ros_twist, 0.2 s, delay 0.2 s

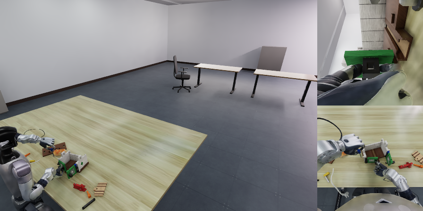R 255 -11 61, 85 52 -2, -3 1 -100, 24, tips -5 78 133, -2 115 132, -11 81 87, -26 81 86, -39 85 77. L 261 87 211, 7 -9 -99, 71 -69 11, 15, tips 4 82 131, 2 112 132, 12 82 88, 27 82 88, 40 85 79. Camera -206 -1270 1109, 76 50 -41, 55 -84 0

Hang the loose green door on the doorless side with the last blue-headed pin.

right_twist: {linear: {x: 0.000, y: 0.000, z: 0.000}, angular: {x: 0.00, y: 0.00, z: 0.00}}
right_gripper: {position: 0.000}
right_thumb: {thumb_x: 0.000, thumb_y: 0.000, thumb_z: 0.000}
right_index: {index_x: 0.000, index_y: 0.000, index_z: 0.000}
right_middle: {middle_x: 0.000, middle_y: 0.000, middle_z: 0.000}
right_ring: {ring_x: 0.000, ring_y: 0.000, ring_z: 0.000}
right_little: {little_x: 0.000, little_y: 0.000, little_z: 0.000}
left_twist: {linear: {x: 0.001, y: -0.022, z: -0.063}, angular: {x: -0.01, y: 0.00, z: 0.02}}
left_gripper: {position: 0.000}
left_thumb: {thumb_x: 0.000, thumb_y: 0.000, thumb_z: 0.000}
left_index: {index_x: 0.000, index_y: 0.000, index_z: 0.000}
left_middle: {middle_x: 0.000, middle_y: 0.000, middle_z: 0.000}
left_ring: {ring_x: 0.000, ring_y: 0.000, ring_z: 0.000}
left_little: {little_x: 0.000, little_y: 0.000, little_z: 0.000}
